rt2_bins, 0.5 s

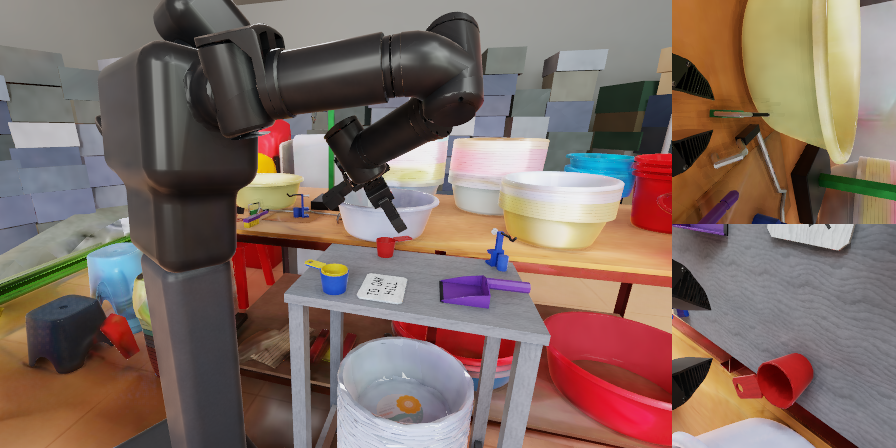R 436 -230 117, 58 -18 -80, 59 76 26, 40. L 388 517 33, 94 11 -31, 12 -99 0, 25. Camera -275 -706 360, 68 68 -28, 71 -71 0

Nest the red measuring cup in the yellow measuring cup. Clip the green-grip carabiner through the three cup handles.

0 142 143 120 103 123 142 148 128 128 128 128 128 128 185
